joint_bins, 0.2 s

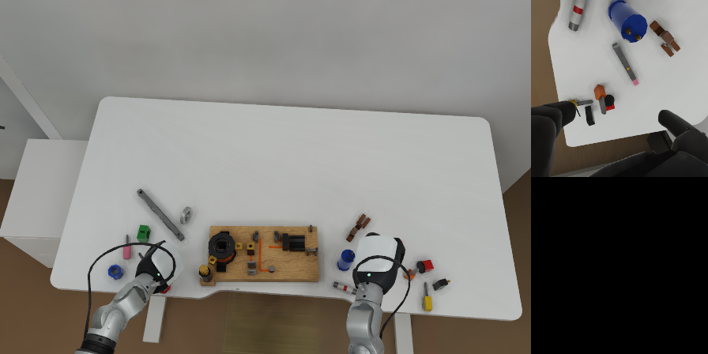R joints 15 -36 6 -38 -91 20 50, 308 -288 166, 29 -42 -86, 96 10 27, 83, tips -8 60 198, -15 163 200, -17 98 120, -37 101 116, -58 103 121. L joints -4 67 -20 -4 73 -28 -19, 315 248 33, 26 39 -88, 64 -75 -14, 15, tips -6 88 195, -5 119 198, 5 92 124, 26 97 121, 46 101 126. Camera -3 -30 1193, 45 0 -89, 0 -100 0

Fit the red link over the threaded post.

128 128 128 128 128 128 128 236 128 128 128 128 128 128 128 128 128 128 128 128 128 128 128 127 128 128 128 127 127 127 0 128 128 128 128 128 128 128 128 128 128 128 128 128 128 128
